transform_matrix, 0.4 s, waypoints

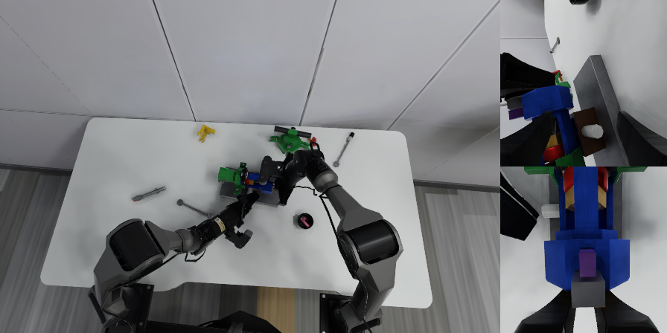R 359 -111 82, 2 27 -96, 99 -14 -1, 15. L 302 -30 61, 63 -64 -43, -27 33 -90, 70. Camera 58 -45 958, 38 3 -92, 5 -100 -1
right matrix: 0.138 0.990 0.023 0.359 0.954 -0.139 0.265 -0.111 0.266 -0.014 -0.964 0.082; gripper: 0.015
left matrix: -0.723 -0.275 0.634 0.302 -0.690 0.330 -0.644 -0.030 -0.032 -0.903 -0.428 0.061; gripper: 0.070

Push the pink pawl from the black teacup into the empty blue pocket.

right matrix: 0.151 0.988 0.025 0.359 0.955 -0.152 0.256 -0.117 0.257 -0.015 -0.966 0.080; gripper: 0.014
left matrix: -0.724 -0.274 0.633 0.302 -0.689 0.330 -0.646 -0.030 -0.032 -0.903 -0.428 0.061
